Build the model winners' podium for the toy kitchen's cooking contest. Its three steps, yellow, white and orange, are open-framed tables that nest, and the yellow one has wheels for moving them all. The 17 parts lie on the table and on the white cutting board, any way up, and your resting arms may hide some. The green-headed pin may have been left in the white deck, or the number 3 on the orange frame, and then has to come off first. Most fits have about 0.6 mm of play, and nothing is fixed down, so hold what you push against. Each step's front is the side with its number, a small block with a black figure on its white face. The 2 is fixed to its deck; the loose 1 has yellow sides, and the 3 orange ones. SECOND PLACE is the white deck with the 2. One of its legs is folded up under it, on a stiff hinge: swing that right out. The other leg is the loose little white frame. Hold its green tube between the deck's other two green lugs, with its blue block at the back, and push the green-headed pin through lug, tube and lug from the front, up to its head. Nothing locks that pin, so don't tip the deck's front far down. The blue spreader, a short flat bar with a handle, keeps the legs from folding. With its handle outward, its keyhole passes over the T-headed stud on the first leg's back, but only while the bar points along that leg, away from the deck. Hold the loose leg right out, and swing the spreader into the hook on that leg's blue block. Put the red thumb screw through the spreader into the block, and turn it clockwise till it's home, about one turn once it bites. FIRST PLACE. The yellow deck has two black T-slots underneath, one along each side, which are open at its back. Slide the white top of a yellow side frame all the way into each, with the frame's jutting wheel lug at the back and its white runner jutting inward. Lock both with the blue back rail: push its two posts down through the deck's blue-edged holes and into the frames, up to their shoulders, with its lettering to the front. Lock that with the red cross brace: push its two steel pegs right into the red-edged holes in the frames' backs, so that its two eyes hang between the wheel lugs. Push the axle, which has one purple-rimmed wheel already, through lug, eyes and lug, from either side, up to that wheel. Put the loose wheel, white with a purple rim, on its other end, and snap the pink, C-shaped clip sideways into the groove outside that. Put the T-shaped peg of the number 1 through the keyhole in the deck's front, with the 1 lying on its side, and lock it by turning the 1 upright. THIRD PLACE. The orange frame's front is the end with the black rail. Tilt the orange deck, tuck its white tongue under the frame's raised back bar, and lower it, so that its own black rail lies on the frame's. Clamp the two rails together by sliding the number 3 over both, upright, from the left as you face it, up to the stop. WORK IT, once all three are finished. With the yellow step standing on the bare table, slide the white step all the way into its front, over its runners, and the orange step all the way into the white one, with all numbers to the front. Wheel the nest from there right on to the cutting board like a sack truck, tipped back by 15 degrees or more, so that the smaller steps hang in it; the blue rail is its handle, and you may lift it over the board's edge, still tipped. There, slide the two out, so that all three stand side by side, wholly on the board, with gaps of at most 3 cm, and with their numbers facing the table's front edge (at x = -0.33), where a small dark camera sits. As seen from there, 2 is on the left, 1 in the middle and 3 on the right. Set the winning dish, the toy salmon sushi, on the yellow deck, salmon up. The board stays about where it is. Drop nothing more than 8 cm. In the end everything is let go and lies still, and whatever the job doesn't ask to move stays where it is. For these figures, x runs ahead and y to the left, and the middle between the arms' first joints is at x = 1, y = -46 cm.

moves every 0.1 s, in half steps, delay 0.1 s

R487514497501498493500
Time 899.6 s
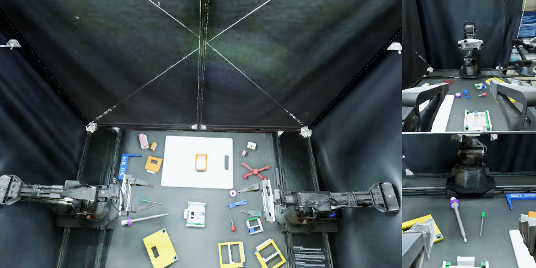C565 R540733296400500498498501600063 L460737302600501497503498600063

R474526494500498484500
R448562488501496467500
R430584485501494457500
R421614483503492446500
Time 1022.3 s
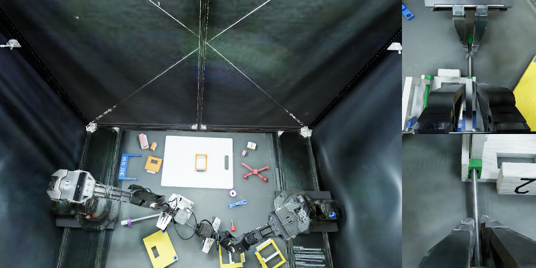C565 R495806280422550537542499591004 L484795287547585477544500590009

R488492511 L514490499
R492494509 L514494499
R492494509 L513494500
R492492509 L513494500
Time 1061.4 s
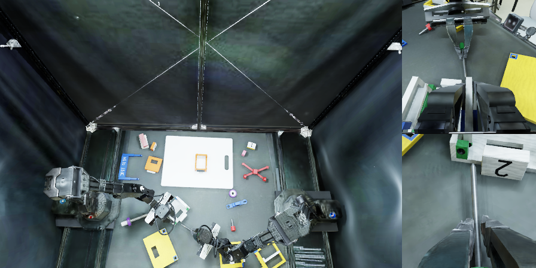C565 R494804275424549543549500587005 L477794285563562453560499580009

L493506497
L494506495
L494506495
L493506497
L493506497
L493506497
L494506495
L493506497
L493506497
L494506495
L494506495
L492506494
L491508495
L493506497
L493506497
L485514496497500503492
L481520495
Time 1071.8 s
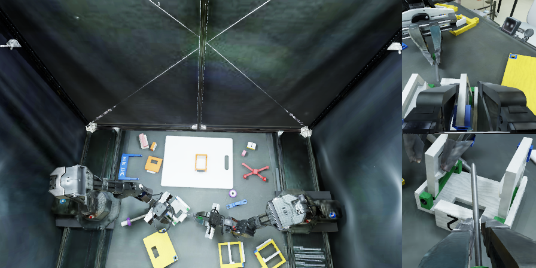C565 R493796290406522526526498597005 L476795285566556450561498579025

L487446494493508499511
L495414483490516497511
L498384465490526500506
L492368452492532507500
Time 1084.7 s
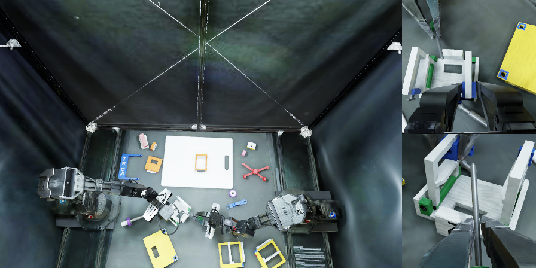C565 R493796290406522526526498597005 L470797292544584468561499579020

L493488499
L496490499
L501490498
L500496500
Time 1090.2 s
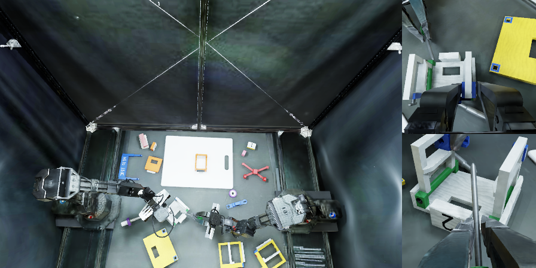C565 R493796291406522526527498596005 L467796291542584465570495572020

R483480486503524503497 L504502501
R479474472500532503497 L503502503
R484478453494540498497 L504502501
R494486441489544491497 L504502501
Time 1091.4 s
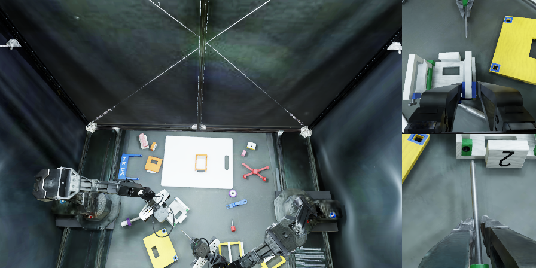C565 R492802267436550559567498574004 L467796291542584465570495572020

R471510523
R482500509 L503500503
R488492496 L504500501
R493492489500496503497 L504500501
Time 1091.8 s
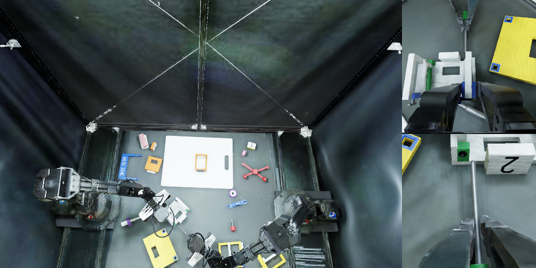C565 R489805271438551559568498573004 L467796291542584465570495572020

R493492489
R493492492
R493492492 L504498501
R495494493 L504498501
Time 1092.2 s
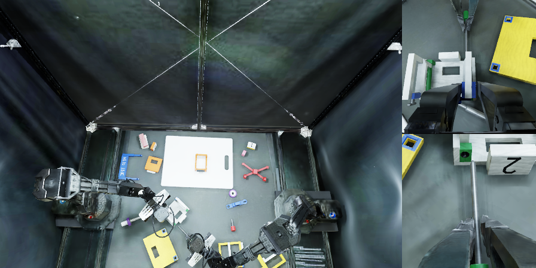C565 R488805271437551559568498573005 L467796291542584465569495572020

R495492493 L503500503
R493494492
R495492493
R494494495 L503498503
R495492493
R495492493
R497496495
R495494493
R495492493
R495492493
R495494493
R491492495497498500497
R487488497493498499497
R487490497491498495497
R484486497488500496497
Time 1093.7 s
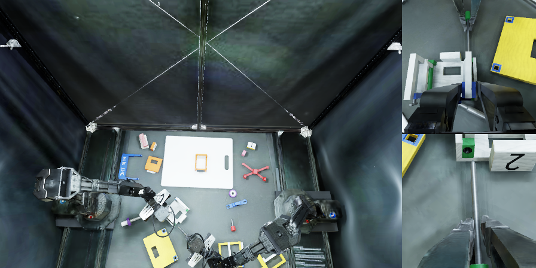C565 R488806270438553558567498574005 L467796291542584465569495572020

R483480502491500498497
R483476505493502502497
R483478505496500505497
R481480505
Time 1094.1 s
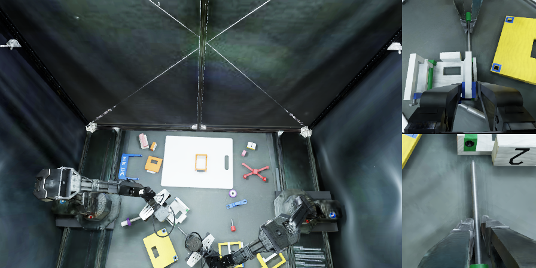C565 R488807270440557556567497574005 L467796291542584465569495572020

R482480506
R481480508
R483480505
R485480503
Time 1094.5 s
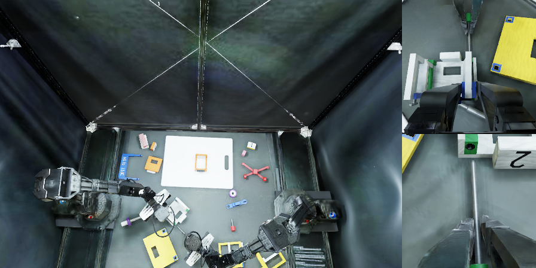C565 R487807271440557556567498574005 L467796291542584465569495572020

R488480498
R490482497
R491482498
R490482497
R490484497
R490482497
R490482497
R490482497
R490482497
R491482498
R491482498
R490482500
R490482497
R490482497
R491482498
R490482497
R491482498
R490482500
R490484497
R491482498
R490482500
R490482497
R487470494496500505497
R485458490494500508497
R483470499497500507497
R482482506499498504497
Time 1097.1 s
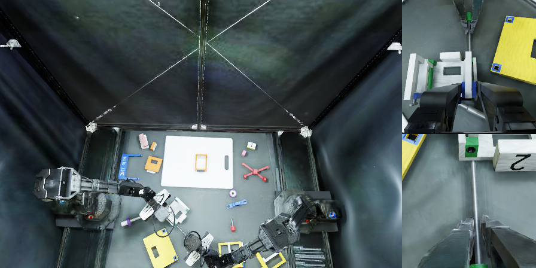C565 R487806271440557556567499574005 L467796291542584465569495572020

R484488507
R485488506
R488488506
R489488504
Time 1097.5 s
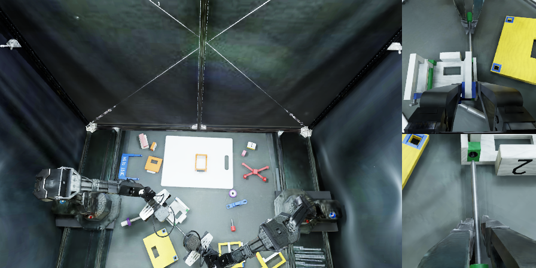C565 R486806271439557555567499574005 L467796291542584465569495572020

R493488502
R497488497
R497490497
R496490499
R494488498
R494488501
R496490499
R496488499
R496488499
R494488498
R496490499
R496490499
R496490499
R496490499
R496488499
R494488498
R489476501498502506497
R482464506498502509497
R482464506498502509497
R483468502497500507497
R485480503498500506497
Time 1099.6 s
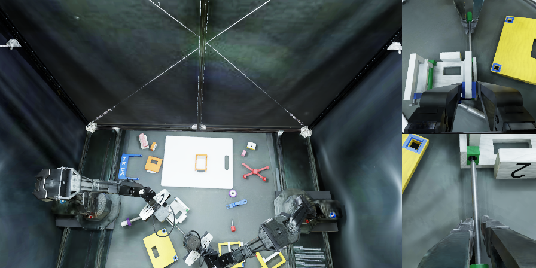C565 R486805271439557556567499574005 L467796291542584465569495572020

R485494506499498502497
R484494507
R484492507
R484490507
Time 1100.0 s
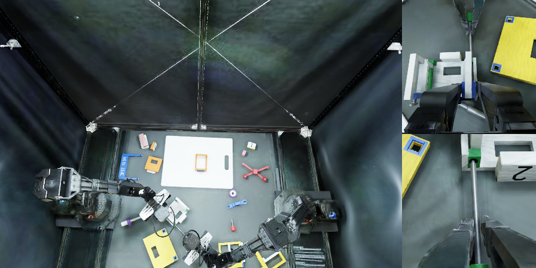C565 R485805272439557555567499574005 L467796291542584465569495572020

R484490507
R485490509
R485490509
R487490507
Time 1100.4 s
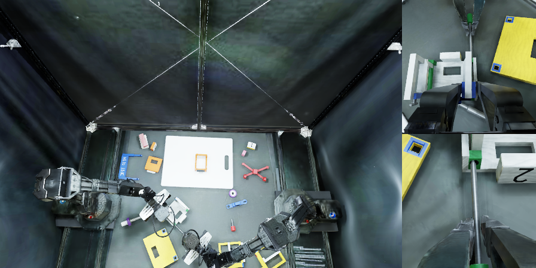C565 R485805272439557555567499575005 L467796291542584465569495572020

R487490507
R491492505
R496494502
R495492503
R495494503
R495494503
R495494503
R496494502
R496492502
R496494502
R497496503
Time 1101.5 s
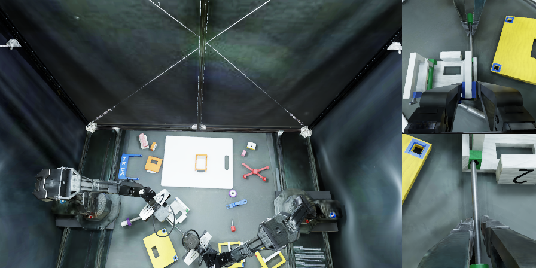C565 R484805272439557555567500575005 L467796291542584465569495572020

R497496503
R497496503
R497498503
R497496503
R497496503
R497496503
R495496509500502500497 L498500496500502500490
R491498514500504500497 L493502492499504502490
R493496505 L492500494499502502490
R494496498 L489504494
R496496499 L491504495
R497498497 L492504494
R497498497499504502497 L492502494
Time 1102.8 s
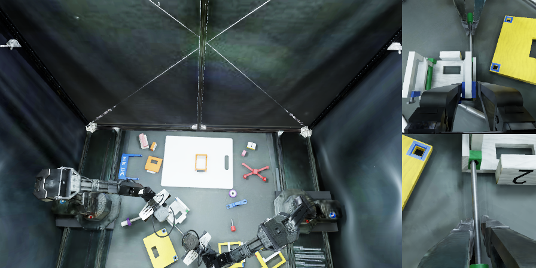C565 R484804271439556556567500574005 L467796291542584464569496572020

R497500495499506502497 L492502494
R497498495 L493502497
R498498496 L492504494
R495498503 L494502495
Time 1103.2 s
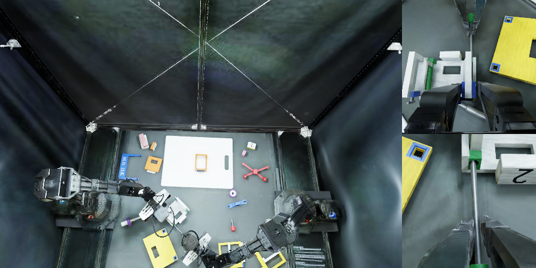C565 R484804271440556557569500573005 L467796291542584464569496572020

R492500509 L492504494
R491498511 L494502495
R488498511 L494502495
R488498511 L495502496
R489498514 L495500496
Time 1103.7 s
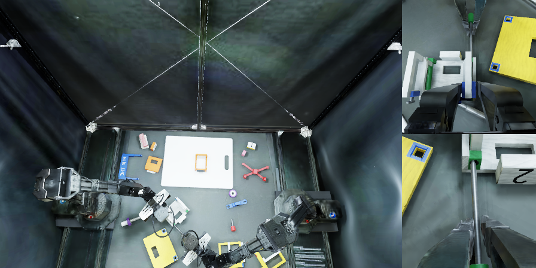C565 R484804271440556557569500573005 L467796291541584464570496572020

R487496513 L495502496
R490496512 L494502495
R489496514 L495502496
R490496512 L497500495
R495496509 L497500497
R499500507 L500500500500500500490
R499498507
R499498507
R499498507
R499498507
R499498507
R499498507
R499498507
R499498507
R499498507
R499498507
R499498507
R499498507
R499498507
R499498507
R499502514501502498497
R500506523501504496497
R501508521
R500508523
R502508520
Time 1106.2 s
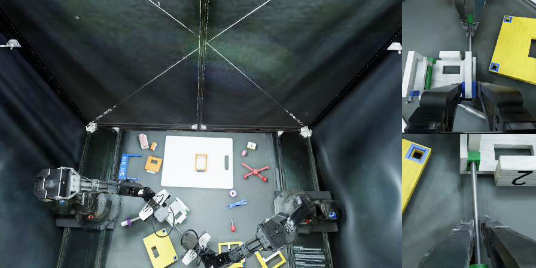C565 R483805272440557557569500572005 L467796291541584464569496572020

R504508514
R500494513500502500497
R500484510499502504497
R500484510
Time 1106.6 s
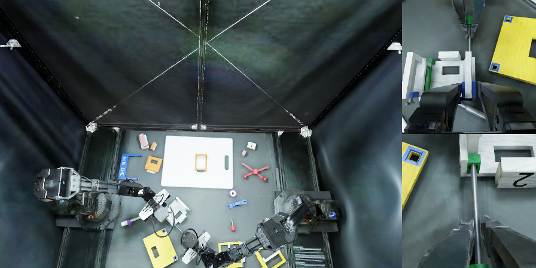C565 R483805273440556557569500572005 L467796291542584464569496572020

R498486509
R498486509
R498486509
R498486509
R498486509
R501496506497504500497
R504508501500502497497
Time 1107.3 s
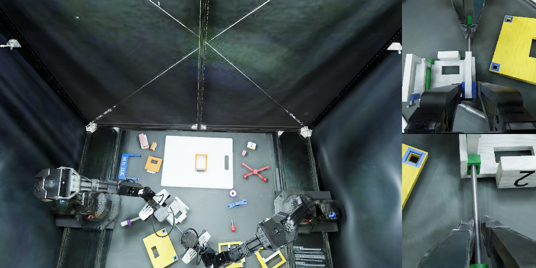C565 R483805273440556557569500572005 L467796291542584464569496572020

R503506500
R503506500
R503506500
R503506500
R502506501
R503506500
R503506500
R503506503
R503506500
R503506500
R503506500
R503504500
R503504500
R503506500
R501504498
R503506500
R502506501
R502504501
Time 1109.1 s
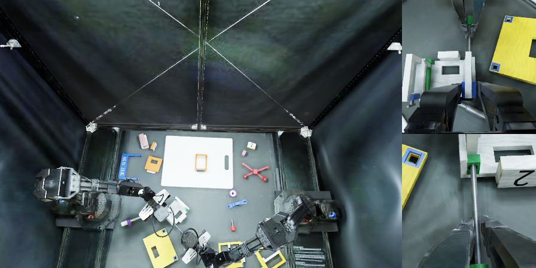C565 R483804273440556557569500572005 L467796291542584464569496572020

R495500506
R487494513500502500497
R484494513
R483496515
R485498516
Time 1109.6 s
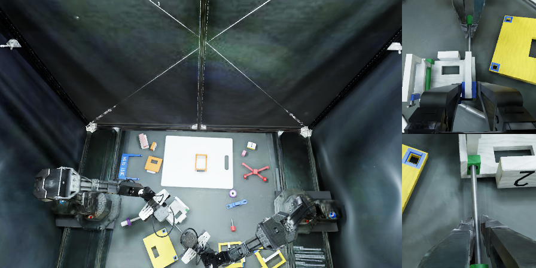C565 R483804273441557557570500572005 L467796291542584464569496572020

R485498516
R486498514
R486498514
R486498517
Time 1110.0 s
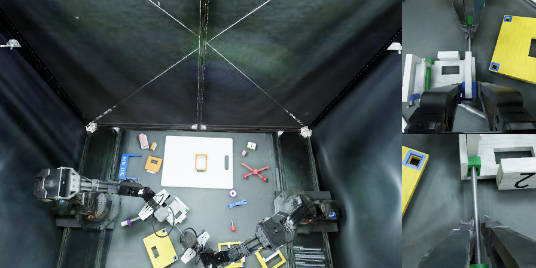C565 R482805273441557557570500572005 L466796291541584464570496572020

R486500517
R486500517
R485500519
R485500519
R485502519
R484502520
R484500520
R484500520
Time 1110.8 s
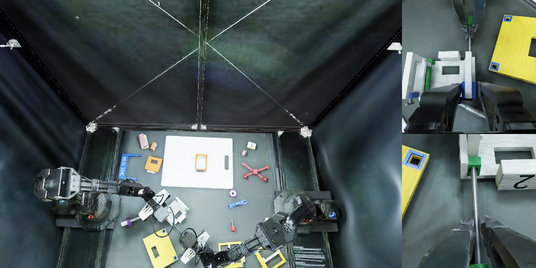C565 R482805273441557557570501572005 L466796291541584464570496572020

R484500520
R484500520
R486498520
R489502517
R496504515
R494502513
R495504516
R496504515
R493502515
R493502515
R495504516
R493502515
R493502515
R493502515
R496504515
R493502515
R493502515
R493504515
R494502513
R494504513
R493502515
R494502513
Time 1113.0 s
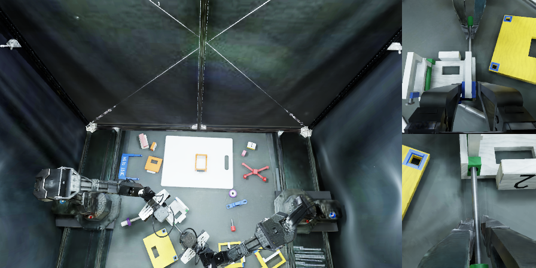C565 R482805273441557557570501571005 L466796291541584464570496572020

R493502515
R498490509 L497500497
R501478498500500503497 L493500492
R503482500 L495500493
R504482498 L495502493
R503486497 L494502498
R501486498 L495500503
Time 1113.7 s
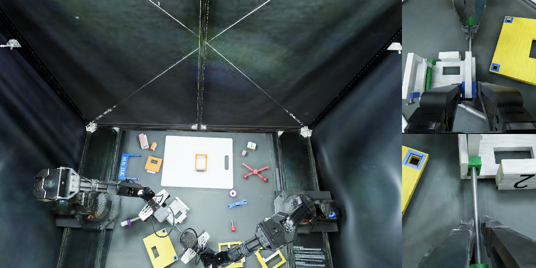C565 R483805273441557557570501571005 L467796291543583465569495572020

R500484497 L493502502499502502490
R500484500 L493502505497500500490
R500486497 L492502504
R500488500 L493502502497502500490
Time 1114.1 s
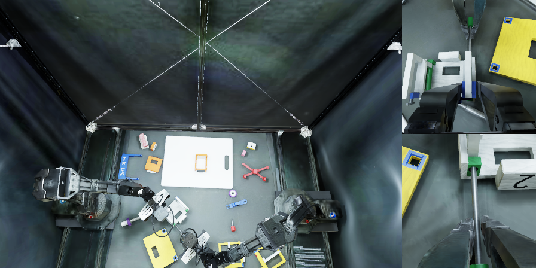C565 R483804273441556558570501571005 L467796291543583464569496572020

R500488500 L492502504
R501488498 L493500502497502497490
R500490500 L493502502
R501490498 L493502505
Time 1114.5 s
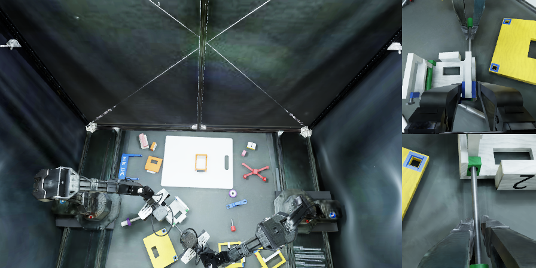C565 R483804273441556558570501571005 L467795291544582463570496572020

R501492498 L493500505497500500490
R503490500 L495500503
R501492498 L495500503
R501492498 L493502502
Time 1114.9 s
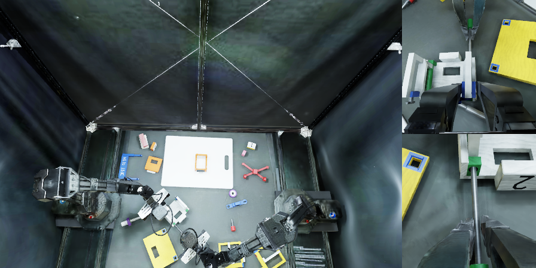C565 R483804273441556558570501571005 L467795291544581462570496572020

R501492498 L495502503
R501492498 L493502502
R501500498 L496502502
R502508501498502499497 L497502503
R502508501 L497504503
R502506501
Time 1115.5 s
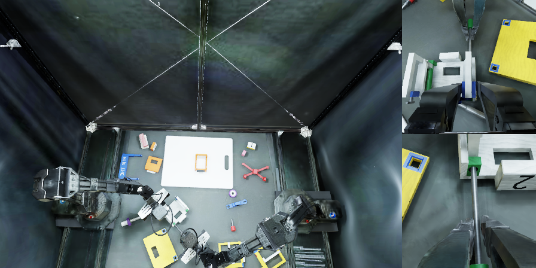C565 R482804273441556558570501571005 L467795291544581462570496572020

R501506498 L497502503
R502506501 L497502503
R503506500 L497502503
R501506498 L497504503
R501506498 L497502503
R501506498 L497502503
R500506500 L497504503
R501506498 L497502503
R502504501 L497502503
R502504501 L497502503
R500504500 L496502502
R501506498 L497502503
L497504503
R501504498 L496502502
L496504502
L497502503
L496502502
L496502502
L497502503
hold
L497502503
L497504500
L497502500
L497504500
hold
R497498495 L494502498501504498490
R492496494502498501497 L494502495
R489492501 L494504495
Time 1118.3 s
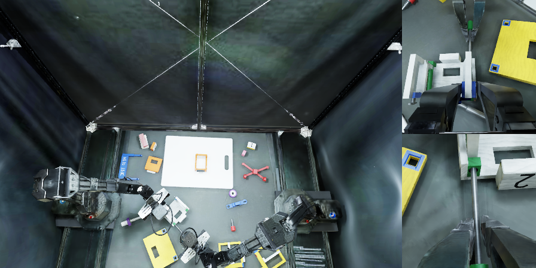C565 R483805273442557558571501571005 L467795291544581461570496572020

R488494511 L493504497
R487492510 L495502496
R487494510 L493504497
R488494508 L491510495500502503490
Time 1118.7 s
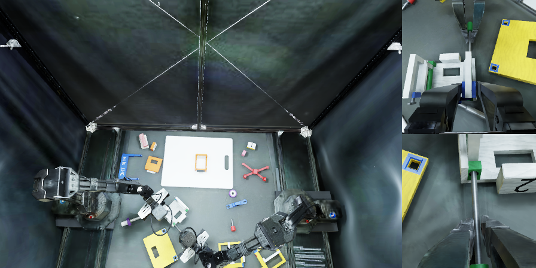C565 R481805274441557558570501571005 L466795291545581461570496571020

R489496507 L490516497
R493496502 L490516497
R494496501 L488516496
R496496499 L488514496
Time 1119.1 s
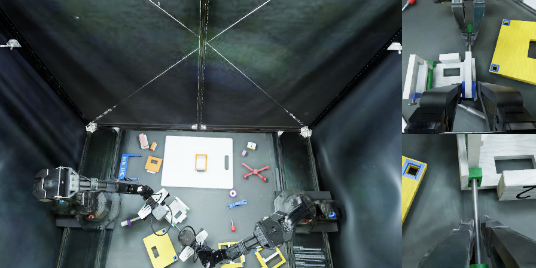C565 R481805275441557558571501571005 L467795291545580461570495571020

R494494501 L488514496
R496494499 L490514497501502506490
R496494499 L488516496501502506490
R496494499 L488514496501502506490
R496494499 L491512495
R501496496 L494506501500500503490
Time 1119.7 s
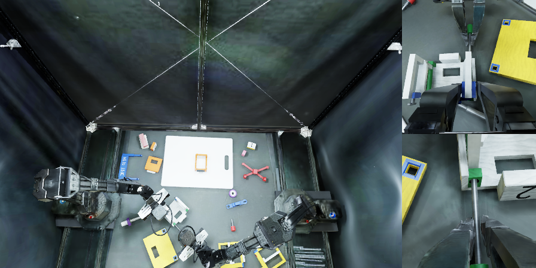C565 R481805275441557558570501571005 L467796291545580461570495571020

R503498493 L501500506502500501490
R505498494
R504496495 L499502504
R503496493
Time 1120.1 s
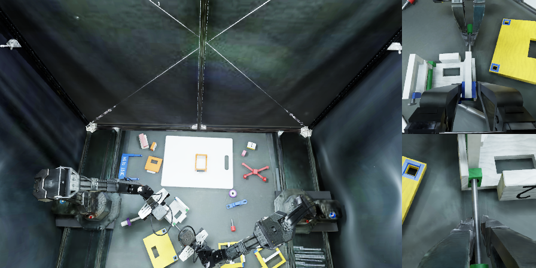C565 R481805275441557558571501571005 L467796291545581461570495571020

R505496494 L497504503
R503496493 L499502504
R505498494 L499502502
R503496493
R503496493 L500502503
R505498494
R503496493 L497504503
R503496493 L497502503
R503498493 L500502503
R503496493
R496492492 L497502503
R492490491499498502497 L497504503
R487492500 L497502503
R485494506499502502497 L500502503
R487492507 L497502503
R488492506 L499502504
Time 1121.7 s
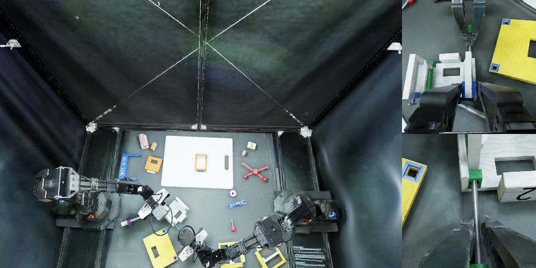C565 R480805276442557558571501571005 L467796291544581461570495571020

R494494501500498500497
R500498497 L497504503
R498496499 L499502504
R498496499 L497504503
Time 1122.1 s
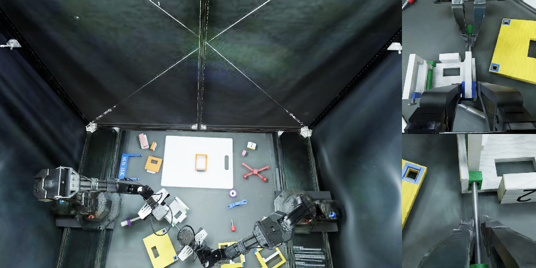C565 R480805276442557558571501570005 L467796291544581461570495571020

R498496496 L497504503
R497496497 L499502504
R497494497 L499502504
R498496499 L499502504
R497496497 L499502504
R497496497
R497496497
R497496497
R498496499
R497494497
R498496499
R500496497
hold
R500496497
R495492493499498502529 L497504495
R490488490499498502529 L492506491499500502490
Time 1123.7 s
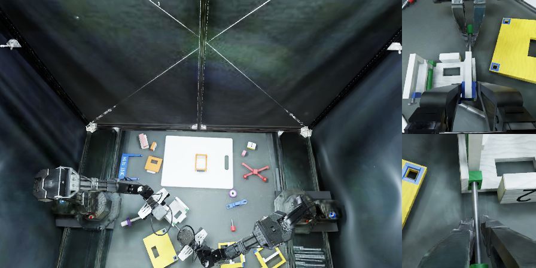C565 R480805276442557558571501571008 L467796291544581462570495571020

R492488491499498502521 L490506490
R492488491 L492506491
R501484493 L493504492
R509482492499502504500 L492504491
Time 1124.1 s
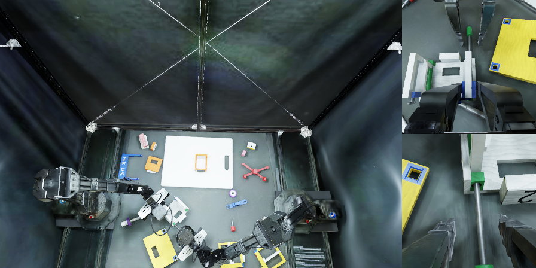C565 R479805276441557558570500571032 L466796291544581462570496572020

R522480476 L492504491
R535486464 L492504491
R544490448 L492502491
R548494441 L489500491502504501490
